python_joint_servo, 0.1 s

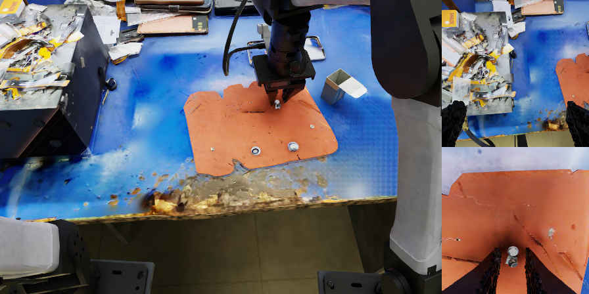R joints 23 122 89 -57 0 11, 367 -74 19, 0 0 -100, 20 -98 0, 25. L joints 13 76 100 -84 7 10, 275 273 318, 49 -1 -87, 0 -100 1, 94. Camera -82 -3 545, 53 6 -85, 6 -100 -3
right.servo_j([0.402, 2.134, 1.562, -0.995, -0.005, 0.189])
right.gripper.move(0.025)
left.servo_j([0.218, 1.335, 1.743, -1.468, 0.119, 0.173])
left.gripper.move(0.094)

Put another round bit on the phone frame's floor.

right.servo_j([0.401, 2.167, 1.563, -0.973, -0.005, 0.198])
